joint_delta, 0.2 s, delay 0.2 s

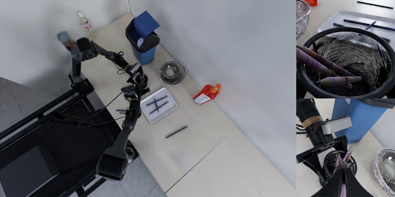R joints 48 85 -43 -38 -16 8, 310 -2 199, 58 68 -45, 82 -46 35, 7. L joints -5 122 -57 81 -60 -29, 373 64 67, 23 -88 -41, -97 -26 0, 86. Camera 191 -265 911, 16 21 -97, 79 -61 0

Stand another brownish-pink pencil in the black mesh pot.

R447610365396366736493 L500500500500500500484
